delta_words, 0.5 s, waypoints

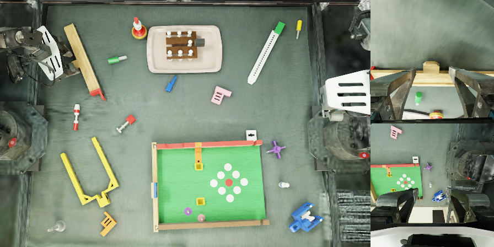R 289 518 118, 1 100 -1, 100 -1 1, 50. L -316 835 336, 25 96 9, -43 3 90, 51. Camera 858, 2 98 18, 100 -2 0

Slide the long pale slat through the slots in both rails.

R right 0 open 1 L right 3 down 11 near 2 cw 1
